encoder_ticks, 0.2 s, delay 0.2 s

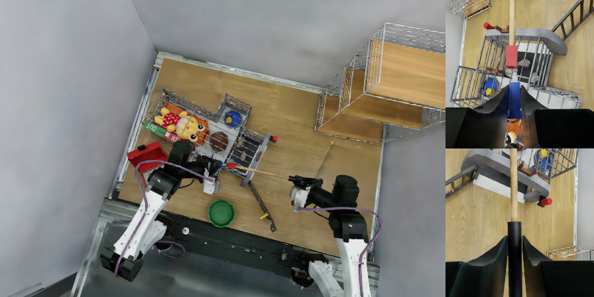R joints 12 71 66 -47 -43 -78, 293 -153 224, 31 75 -58, 87 2 49, 18. L joints -13 68 60 -37 50 71, 284 132 221, 28 -85 -45, -87 -2 -49, 14. Camera 172 93 1117, 19 4 -98, 23 -97 0
2186,2857,2805,1516,1564,1163,18,1896,2827,2731,1628,2612,2859,14

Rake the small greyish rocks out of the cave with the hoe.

2205,2857,2807,1529,1490,1164,0,1853,2832,2733,1671,2651,2834,0
